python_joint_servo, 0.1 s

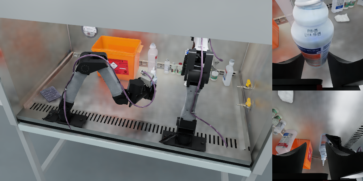R joints 0 92 92 -83 -4 91, 305 -263 208, 13 7 -99, -99 2 -13, 50. L joints -71 119 50 58 -50 -4, 276 -91 71, 93 -35 -12, -36 -93 -8, 57. Camera -741 -257 907, 75 18 -64, 24 -97 0
right.servo_j([-0.003, 1.597, 1.614, -1.450, -0.073, 1.588])
right.gripper.move(0.050)
left.servo_j([-1.237, 2.085, 0.881, 1.016, -0.869, -0.062])
left.gripper.move(0.057)

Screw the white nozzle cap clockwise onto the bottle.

right.servo_j([-0.131, 1.572, 1.674, -1.462, -0.120, 1.223])
left.servo_j([-1.155, 1.818, 0.623, 1.011, -0.913, -0.130])
left.gripper.move(0.044)
